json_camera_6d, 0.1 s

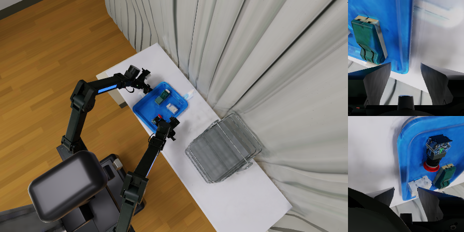R -38 52 1108, 21 -38 90, -66 -74 -16, 47. L -165 -184 1178, 57 9 82, -66 -54 52, 47. Camera 1142, 1 -28 -96
{"right": {"position": [-0.038, 0.052, 1.108], "rotation": [-0.725, 0.558, 0.404, -0.656, -0.737, -0.161], "gripper": 0.047}, "left": {"position": [-0.165, -0.184, 1.178], "rotation": [-0.492, 0.836, 0.245, -0.660, -0.541, 0.521], "gripper": 0.047}}

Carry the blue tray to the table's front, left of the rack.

{"right": {"position": [-0.039, 0.055, 1.113], "rotation": [-0.730, 0.559, 0.394, -0.652, -0.742, -0.157], "gripper": 0.046}, "left": {"position": [-0.165, -0.180, 1.183], "rotation": [-0.493, 0.839, 0.231, -0.659, -0.533, 0.530], "gripper": 0.046}}
